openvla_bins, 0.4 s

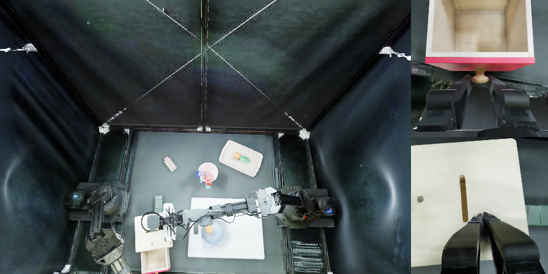R -215 397 1046, -66 39 64, -13 -90 41, 0. L -213 619 1022, -10 -1 99, 99 -13 10, 21. Camera 1241, 1 -42 -91

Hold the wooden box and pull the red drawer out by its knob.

128 128 128 128 128 128 0 128 129 128 128 128 128 164
